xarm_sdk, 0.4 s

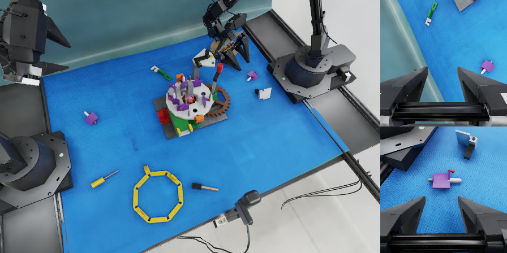R 134 -293 33, -80 -36 -48, -39 92 -5, 45. L 96 245 297, 24 -53 -81, -74 44 -51, 39. Camera -331 135 646, 42 -20 -89, -39 -92 2
right.set_servo_cartesian([133.9, -292.9, 33.0, -174.3, -61.1, -161.9])
right.set_gripper_position(591)
left.set_servo_cartesian([96.0, 245.0, 297.3, -148.0, -16.5, -131.1])
left.set_gripper_position(520)

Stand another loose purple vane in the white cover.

right.set_servo_cartesian([125.8, -296.9, 29.7, -174.7, -60.7, -161.6])
right.set_gripper_position(611)
left.set_servo_cartesian([96.0, 245.0, 297.3, -148.1, -16.4, -131.0])
left.set_gripper_position(530)
